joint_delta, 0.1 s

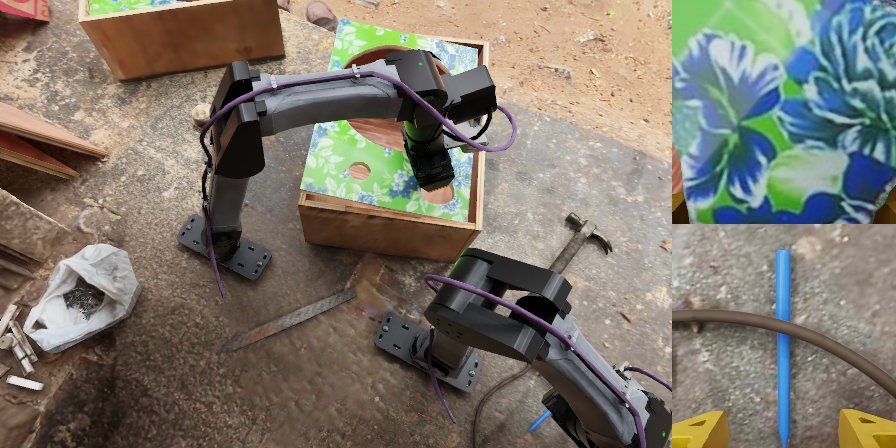R joints -99 80 49 -53 -17 -73, 10 -472 82, 27 -14 -95, -42 -91 2, 39. L joints -50 109 104 -70 -2 -1, 272 -84 187, 19 -18 -96, -75 -66 -2, 62. Camera -166 -124 866, 35 18 -92, 46 -89 0

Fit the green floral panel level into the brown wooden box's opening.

R500500500500500500501 L495531534477520517460
